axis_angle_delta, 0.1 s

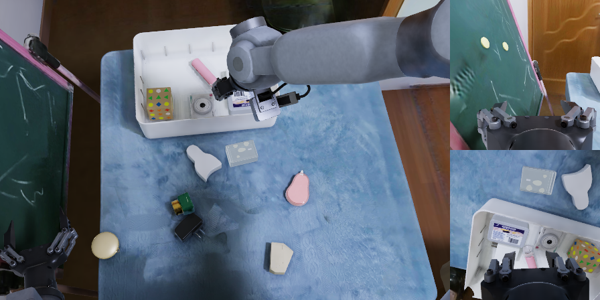R 625 -234 127, 39 -2 -92, 3 100 -1, 52. L 535 219 132, 94 -13 -30, -14 -99 0, 90. Camera 127 22 1016, 39 -19 -90, -44 -90 0

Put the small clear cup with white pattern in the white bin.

right position: -3.6 0.9 -0.3; rotation: 0.18 0.54 -0.82 3.6; gripper: 7.0
